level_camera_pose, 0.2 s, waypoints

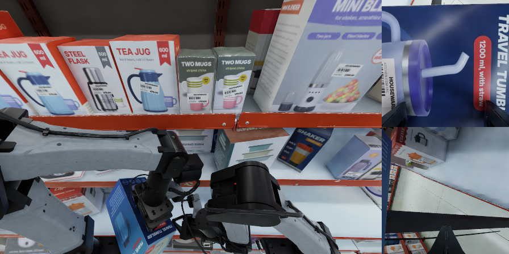R -64 616 178, -84 45 30, 53 79 30, 0. L -128 449 142, -33 91 -24, 62 2 -78, 66. Camera 883, 0 64 77, 100 1 0
R484654294416545530553579530000 L468612285467591476562502422066

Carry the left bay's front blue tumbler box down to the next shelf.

R482648294409541510540578548000 L465614283461588472563503422066
